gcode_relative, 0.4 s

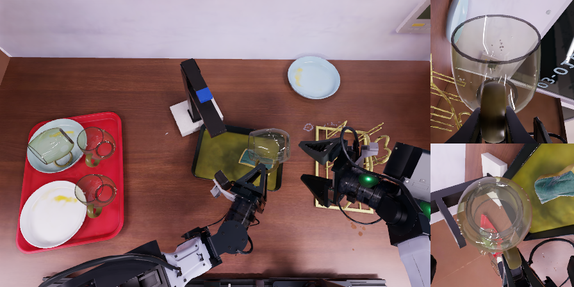R 297 -201 210, 54 63 -56, -51 -27 -81, 95. L 290 -111 166, 88 -48 1, 16 31 94, 17. Camera 149 -1 707, 36 1 -93, 2 -100 0

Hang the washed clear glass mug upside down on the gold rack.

T1 G91 G1 X0.1 Y0.3 Z0.1 A0.3 B0.0 C-0.1 S95.6
T2 G91 G1 X0.3 Y0.6 Z0.1 A0.0 B0.1 C0.1 S0.0
